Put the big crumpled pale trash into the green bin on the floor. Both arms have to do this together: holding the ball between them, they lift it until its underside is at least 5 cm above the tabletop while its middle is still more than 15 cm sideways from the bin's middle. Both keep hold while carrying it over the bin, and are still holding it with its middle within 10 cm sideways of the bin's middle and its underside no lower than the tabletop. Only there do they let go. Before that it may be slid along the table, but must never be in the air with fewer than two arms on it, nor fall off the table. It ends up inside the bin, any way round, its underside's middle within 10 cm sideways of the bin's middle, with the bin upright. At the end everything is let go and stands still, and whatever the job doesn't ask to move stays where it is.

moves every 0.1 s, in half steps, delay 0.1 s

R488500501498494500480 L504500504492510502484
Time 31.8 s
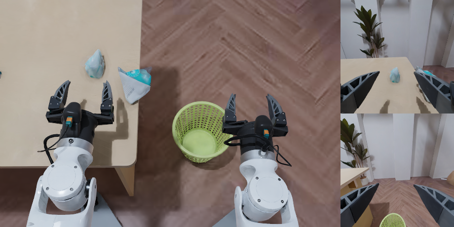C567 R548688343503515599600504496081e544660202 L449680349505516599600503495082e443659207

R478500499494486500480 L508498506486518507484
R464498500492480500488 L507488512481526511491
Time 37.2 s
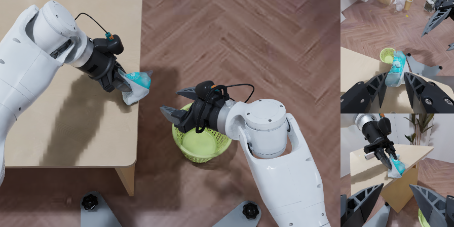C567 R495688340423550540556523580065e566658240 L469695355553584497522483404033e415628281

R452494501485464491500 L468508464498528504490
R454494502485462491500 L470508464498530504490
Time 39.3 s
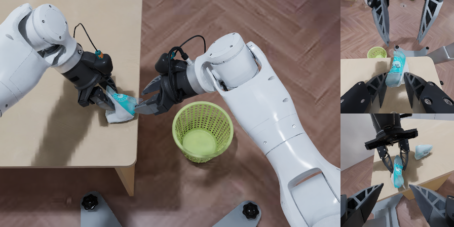C567 R477691341420560501527535590065e559645268 L463695344549585480490482402033e412623282

R472526499498506500500 L494504498
R476518499 L494504498
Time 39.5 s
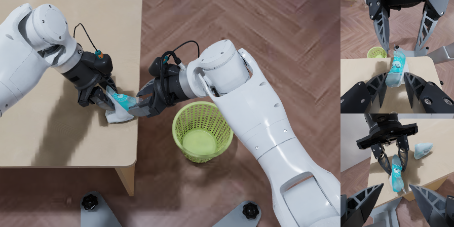C567 R474693341420560502529535589065e556646268 L463695344549585480490482402033e412623282

R482516499 L492504498
R486514499 L494504498
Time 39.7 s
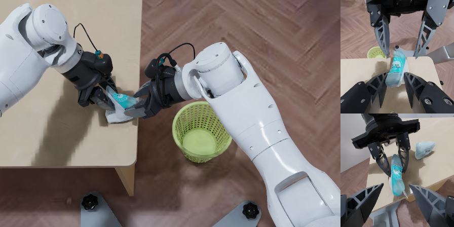C567 R472695341420560502529535589065e555646268 L463695344549585480490482402033e412623282

R492508500 L494504498
R492508500 L494504498
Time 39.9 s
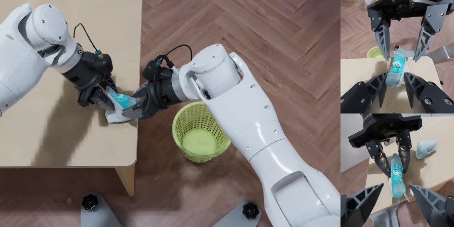C567 R472696341420560502529535589065e554646268 L463695343549585480490482402033e412623282

R490508503 L494504498
R488510501 L494504498
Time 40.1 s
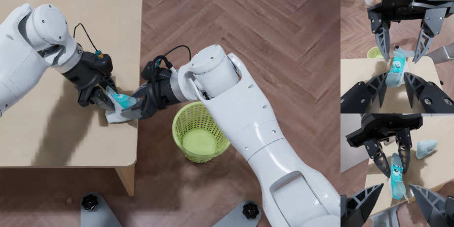C567 R471696341420560502529535589065e553646268 L463695343549585480490482402033e412623282

R488510501 L494504498
R494506500 L494504498
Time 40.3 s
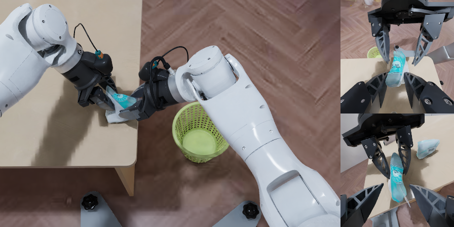C567 R469697341420560502529535589065e552646269 L463695343549585480490482402033e412623282

R498502500500500500460 L494504498
R500500502500500500460 L494504498
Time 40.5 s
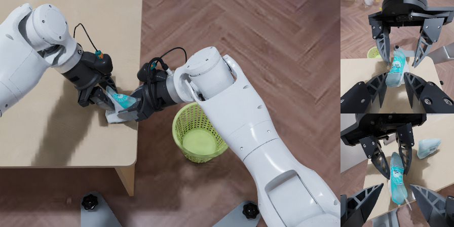C567 R469697341420560502529535589051e552646269 L463695343549585480490482402033e412623282

R500500502500500500460 L494504498
R500500500500500500468 L494504498
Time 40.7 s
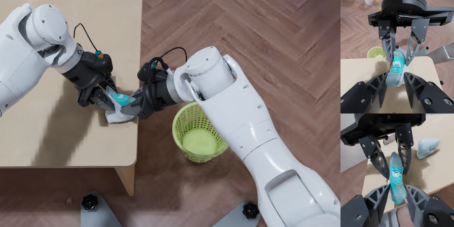C567 R469698341420560502529535589030e552646269 L463695343549585480490482402033e412623282

R500498500500500500471 L494504498
R500498500500500500471 L494504498
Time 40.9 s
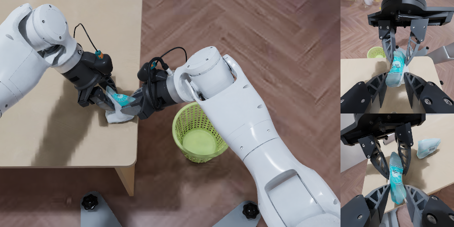C567 R469698341420560502529535589030e552646269 L463695343549585480490482402032e412623282

R500500500500500500471 L494504498
L494504498
L494504498
L494504498
L494504500
L494504500
L494504498
L494504500
L494504500
R500474500 L494478500
R500448500 L496452500
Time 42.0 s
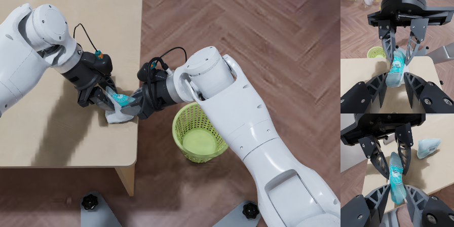C567 R469695341421561501529536589030e553646269 L463693343548585479490482402032e410622282

R509416510510498497490 L504422508510498495490
R519400515518496493490 L515406513517496489490
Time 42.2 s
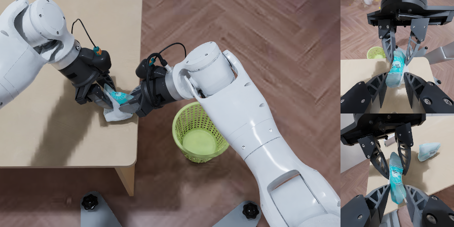C567 R470689341421561502529534589030e554645269 L463687343549585481491484402032e408620281

R546410532521496489490 L540416530521494487490e470468494
R566430543519494489490 L562436541519494489490e497474510
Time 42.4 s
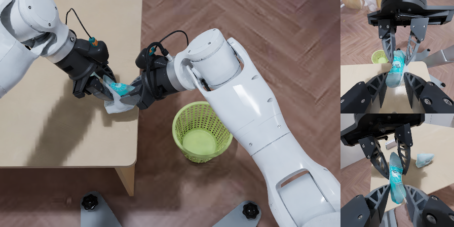C567 R474680344423564506529526592030e558643271 L467678346554583488492491401032e405618280

R581454550517494489490 L577460548518496491490
R589470555519496489490 L585474554519496489490
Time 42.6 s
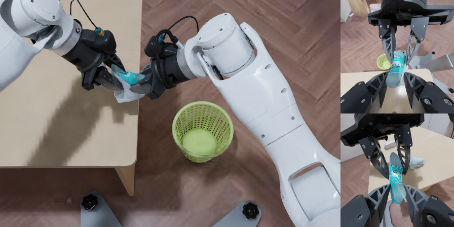C567 R484675350427567509528517595029e564639273 L477673352558582496494500400032e407617282

R591486555517496489490 L589490553517496489490
R591492555515496489490 L589496553517496489490
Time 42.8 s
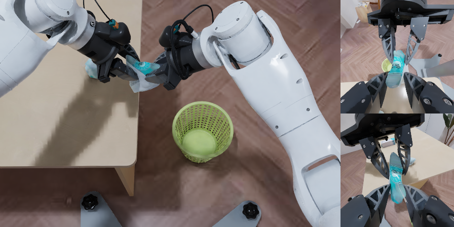C567 R493674356429569512526510596029e567636275 L486673357561579502496506400032e412618285

R593494557515496489490 L589500555517496489490
R593494555517496489490 L589500555517496489490
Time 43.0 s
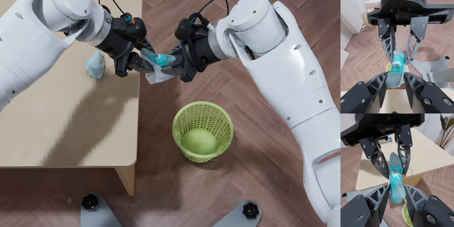C567 R500674360431571515525505597029e569633276 L493673361563577507497511401032e416619287

R591494555517496489490 L589498553515494489490
R591492555515496489490 L589496553515494489490
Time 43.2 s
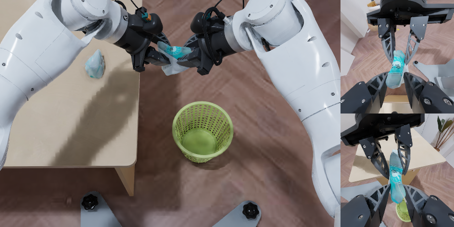C567 R509674366433572518524498597029e571630277 L502673367566574513499517402032e423621289

R591488555515496489490 L589494555515496489490
R591486555517496489490 L591492555517496489490
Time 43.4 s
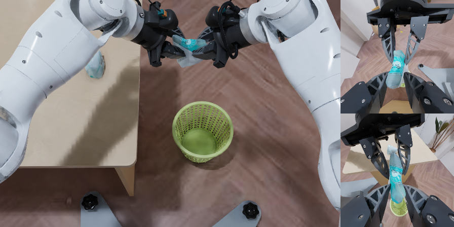C567 R521673373437574522521489597029e573625280 L514672374569570519502525403032e432621291

R583486550516496491490 L581492550515494489490
R570490544512498493490 L570494542512496491490
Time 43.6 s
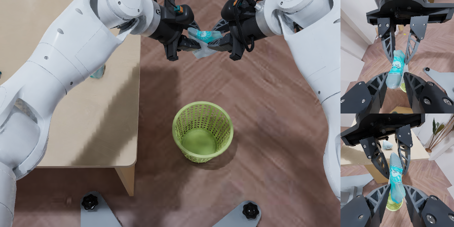C567 R527672376438575525520484597029e573623281 L520672377570567523504529404032e438621293

R550492533508500496490 L550496531508496494490
R533494522506500496490e501472512 L533498522506498496490
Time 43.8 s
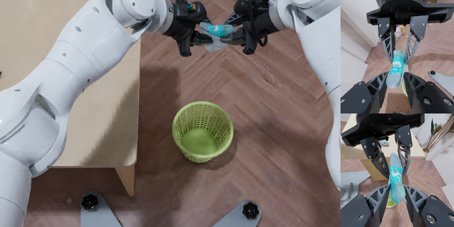C567 R534672380440575527519481596029e573619283 L526672381572564527506533406032e444620294

R515496511e504482506 L515498511
R506494504 L506496506
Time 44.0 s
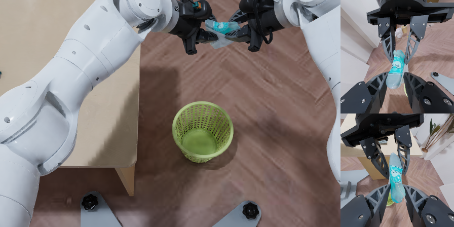C567 R535672381440575528519480596029e573618283 L527671382572564527506533406032e446619294

R500494502
R500496502
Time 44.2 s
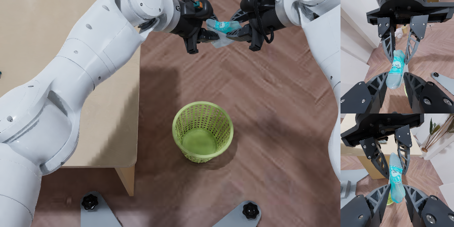C567 R535671381441576528519480596029e573618284 L528671382572564527506533406032e446619294

hold
hold
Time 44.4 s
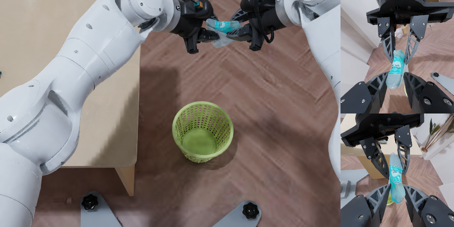C567 R535671381441575528519479596029e573618284 L528671382572564527506533406032e447619294

R500498500500500500540 L500498500500498500539
R500498500500500500540 L500500500500498500539
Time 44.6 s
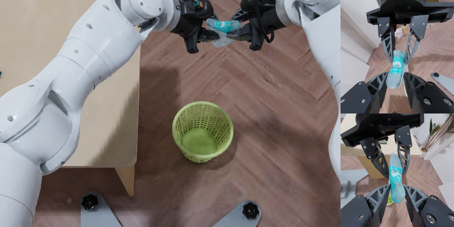C567 R535671381440575528519479596035e573617284 L527671382572564528506533406038e446619294

R500500500500500500534 L502500498500500498532
R502502500500500500514 L502496500500502498512
